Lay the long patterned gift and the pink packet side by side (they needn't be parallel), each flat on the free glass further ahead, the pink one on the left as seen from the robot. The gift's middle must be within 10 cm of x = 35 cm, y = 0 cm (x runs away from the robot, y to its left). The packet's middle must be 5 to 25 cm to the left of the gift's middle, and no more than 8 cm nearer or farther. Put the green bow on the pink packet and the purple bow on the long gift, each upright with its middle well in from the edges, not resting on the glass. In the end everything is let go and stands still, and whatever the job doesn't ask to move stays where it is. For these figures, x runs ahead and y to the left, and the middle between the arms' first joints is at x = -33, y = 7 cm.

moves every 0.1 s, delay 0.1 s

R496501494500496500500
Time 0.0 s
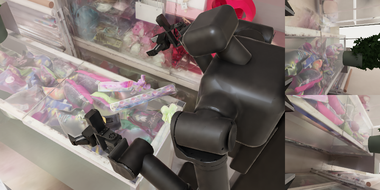C549 R502705509419557518522501598107e593705445 L432706392424526560562500578107e544704313

R492502488500492500500
R487504480500487500500
R485506475500484501500e515496514
R483507472500482501494e516495518
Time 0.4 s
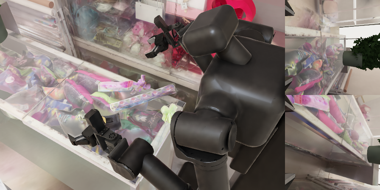C549 R496705501416555503505501600107e594704448 L432706392424526560562500578107e544704313

R485508473501482499494
R483507471501481500493
R482505472501482501500
R483505474500490499500
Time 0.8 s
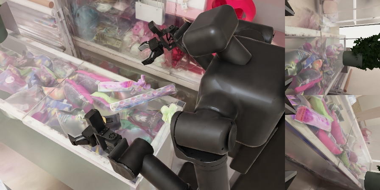C549 R490708490418554482479500598099e597703453 L432706392424526560562500578107e544704313

R482505474500497497500e494498507
R480503472501503496494e489500503
R481503471501506494494
R487500479500504497500
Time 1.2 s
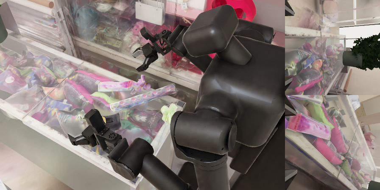C549 R483711481422560486483501598095e594702454 L432706392424526560562500578107e544704313

R487498481501503498500
R488501483501505497500
R486499478500504498500
R491499487
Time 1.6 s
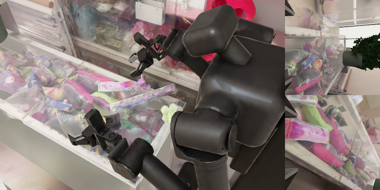C549 R479712474423564491489500599093e588703452 L432706392424526560562500578107e544704313

R492499489500502499495e492499501
R493501491500503498495e492499502
R494499490
R494499492501501499500
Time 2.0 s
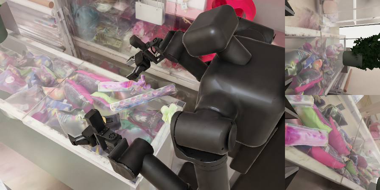C549 R476712470424565494492500600089e584703451 L432706392424526560562500578107e544704313

R495499494
R495499493500501499500
R496500495
R496500494500502499500
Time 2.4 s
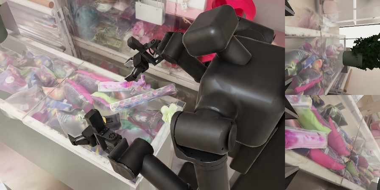C549 R475712468425566495494500600089e582703450 L432706392424526560562500578107e544704313

R497501496
R497499496
hold
hold
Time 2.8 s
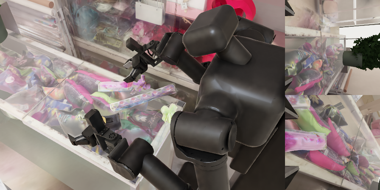C549 R474712467426567497495500600089e580703449 L432706392424526560562500578107e544704313

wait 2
R492506499
R484512498
R479517496500501500500
R477520496
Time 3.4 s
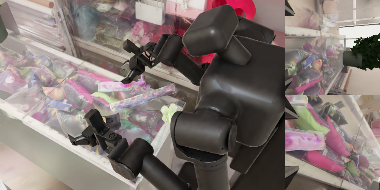C549 R469716467426567498497499600089e578703447 L432706392424526560562500578107e544704313

R481523496
R485524497
R491523499e502500501
R495523498e506500506
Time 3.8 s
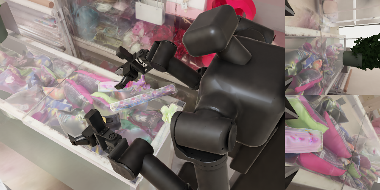C549 R461725465425566498496500600089e576703443 L432706392424526560562500578107e544704313

R500514502500500499460
R501506500499500499460
R501502500500500500460
R501501500500500500460
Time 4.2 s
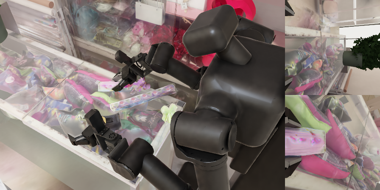C549 R461728466426567498497499600054e576703444 L432706392424526560562500578107e544704313

R501501500500500500460
R501501500499500500460
R501501500500500500460
R497492500
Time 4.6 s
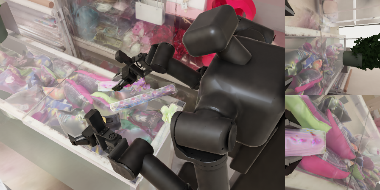C549 R461728466426567498497500600054e576703445 L432706392424526560562500578107e544704313

R493482500
R488470501
R484463502
R488474501e485492514
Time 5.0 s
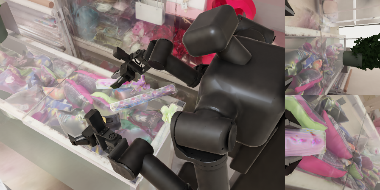C549 R459721466427568498497500600054e572702447 L432706392424526560562500578107e544704313

R493487501e495496510
R499497502
R499497501
R499498500
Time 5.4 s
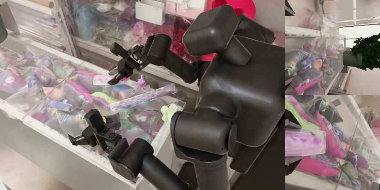C549 R457718466426567498497500600054e569700450 L432706392424526560562500578107e544704313

R499497500
R499498500
hold
hold
hold
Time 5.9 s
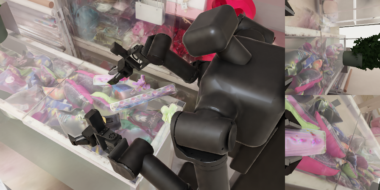C549 R457717466426567498497499600054e568700449 L432706392424526560562500578107e544704313

R490500495
R479500490
R471499484
R468499483499501500490
R466499482
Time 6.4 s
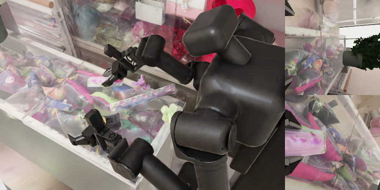C549 R447718461426567499498499600054e561697448 L432706392424526560562500578107e544704313

R466498481
R467498485501501500490
R467498485
R467498484
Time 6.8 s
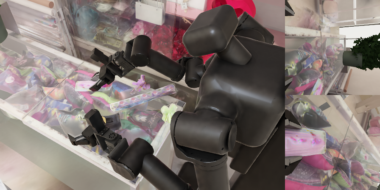C549 R434718454426567499499500600054e552691450 L432706392424526560562500578107e544704313

R467498484
R467501485500501500490
R468504486
R476513490
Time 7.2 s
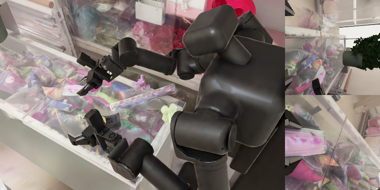C549 R421719447426567499500501600054e543683453 L432706392424526560562500578107e544704313

R483520493
R492525496
R497522499
R500513499501500500529
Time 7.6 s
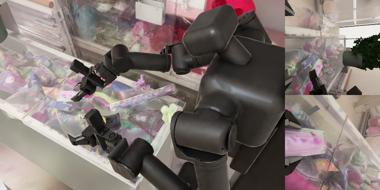C549 R416726446425567500500500600054e539679454 L432706392424526560562500578107e544704313

R501505499501500500529
R501501500500500500526e500498504
R501502500500500499509e500498504
R500501502
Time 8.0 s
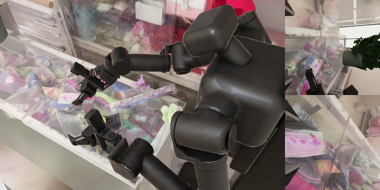C549 R416727445426567500500500600082e539678455 L432706392424526560562500578107e544704313

hold
hold
hold
R502492500
R503483500
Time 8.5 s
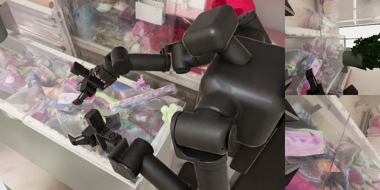C549 R417727445426568500500500600082e539678456 L432706392424526560562500578107e544704313

R506470501
R510464501
R515466501e509498520
R518471501e511499521
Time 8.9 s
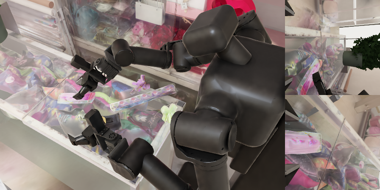C549 R421715444426567499500501600082e540678459 L432706392424526560562500578107e544704313

R511484505
R502492501
hold
hold
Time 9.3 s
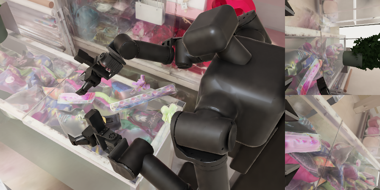C549 R424711445426567500500500600082e544678463 L432706392424526560562500578107e544704313

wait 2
R511500501500499500500
R521501501500497499500
R530504503500496498500
R533503503500495497500
R534503503501495497500e523504521
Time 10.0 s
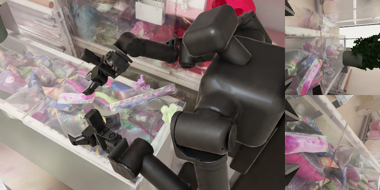C549 R435711446428569496494500600082e550680468 L432706392424526560562500578107e544704313

R533502504501496498500e523502521
R534503504501495498500
R535504502501495497500
R534503503501496498500
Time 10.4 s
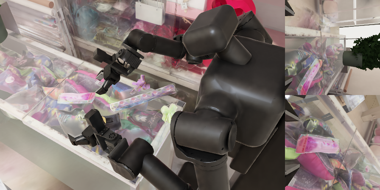C549 R448712446431572492487499599082e559682475 L432706392424526560562500578107e544704313

R534503503500495498500
R535504503500495497500
R534502504501496497500
R534502503501496498500e526491521
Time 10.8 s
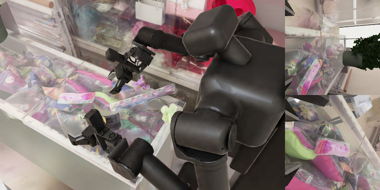C549 R462712447434574487480499598082e569682481 L432706392424526560562500578107e544704313

R534503503501495498500e528487524
R535504505502495497500
R533502502501495498500
R534503502500495498500
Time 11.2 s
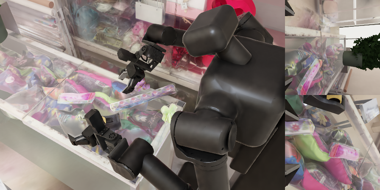C549 R476713448437576484473498596082e579678488 L432706392424526560562500578107e544704313

R535503503500495497500
R534502503501496497500e528482517
R534502503501496498500e529480516
R521502503501497499500
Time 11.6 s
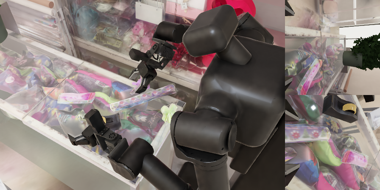C549 R489714448441578480466499594082e589673493 L432706392424526560562500578107e544704313

R518502502501498498500
R519501501500497498500
R521501502500497499500
R512501503
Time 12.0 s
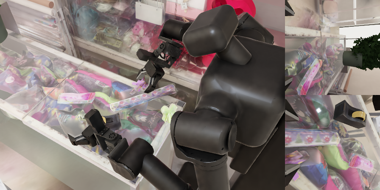C549 R497714449444580478463500593082e596669496 L432706392424526560562500578107e544704313

R510502501500499499500
R510501500
R510500501500498499500
R508500500
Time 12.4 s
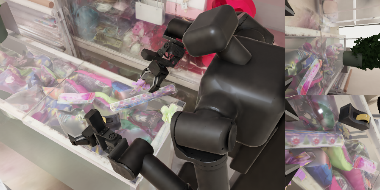C549 R501715449445580476461500592082e600666497 L432706392424526560562500578107e544704313

R506500502
R506500501
R506501501501499500500
R505501500
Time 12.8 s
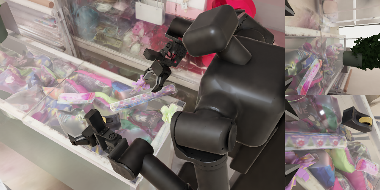C549 R504715450446581477460500592082e603665498 L432706392424526560562500578107e544704313

R504500500
R503500500
hold
hold
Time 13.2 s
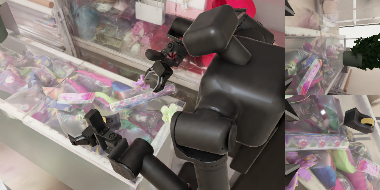C549 R505715450446581477459499591082e603664498 L432706392424526560562500578107e544704313

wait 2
R491501496
R482502492
R474501488
R471500487499499500500
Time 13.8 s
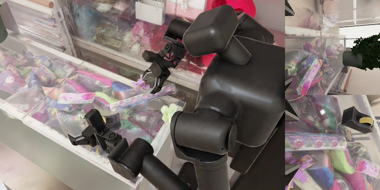C549 R500716447446581477460499592082e597668496 L432706392424526560562500578107e544704313

R470501486
R470502487
R474508488e472504495
R477513489e477501496
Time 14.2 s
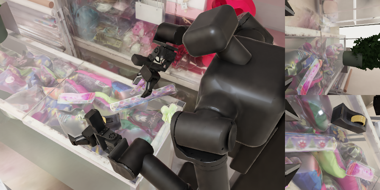C549 R488717442446581475459501591082e586674492 L432706392424526560562500578107e544704313

R485520494
R491524495
R496524498
R500523497
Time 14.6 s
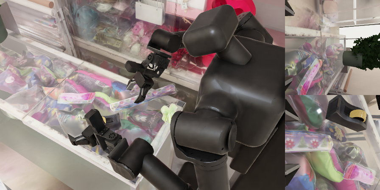C549 R484726440446581476459500591082e582675491 L432706392424526560562500578107e544704313

R500514498500499499460
R501506498500499499460
R499501500500500500460
R499500500500500500460
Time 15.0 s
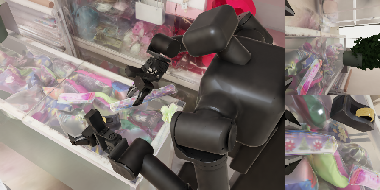C549 R484729440447581475458500591049e582676490 L432706392424526560562500578107e544704313

R499500500500500500460
R499500500500500500460
R499500500500500500460
R501491499
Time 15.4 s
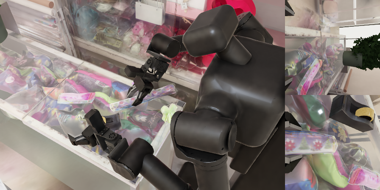C549 R484729440447581475458500591049e582676490 L432706392424526560562500578107e544704313

R502482497
R502469494
R502462492
R501460493
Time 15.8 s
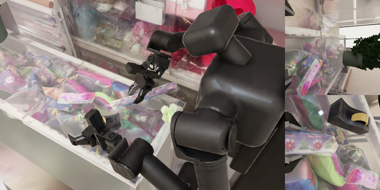C549 R486720438448582475458501591049e580675491 L432706392424526560562500578107e544704313

R501462494
R499477497e493489506
R498491499e498490506
hold
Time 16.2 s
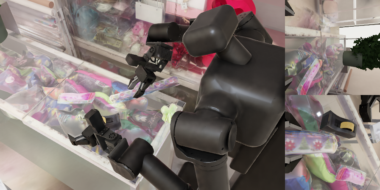C549 R486710436447581475458500591049e577673491 L432706392424526560562500578107e544704313

hold
hold
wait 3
R491500507500504500490
R483500514500508500490
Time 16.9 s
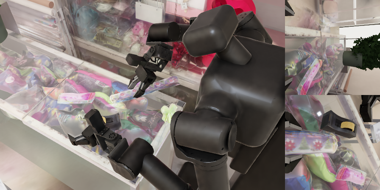C549 R485710437446581476460500592049e576672492 L432706392424526560562500578107e544704313

R475500519500510500490
R472499521500511500490e488493501
R471499523500512500490e487492501
R472500524501512500490
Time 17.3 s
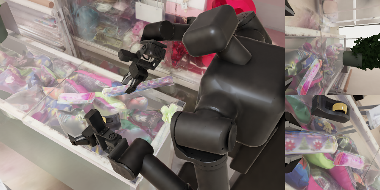C549 R475710446443581485475500597049e571671491 L432706392424526560562500578107e544704313

R472500522500512500490
R472500521499512500490
R471500522500512500490
R471499522500512500490
